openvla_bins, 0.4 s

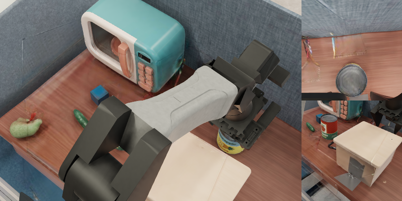R 156 66 886, 29 23 93, 74 57 -37, 74. Camera 849, 0 -55 -84

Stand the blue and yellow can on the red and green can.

133 130 142 128 128 128 254
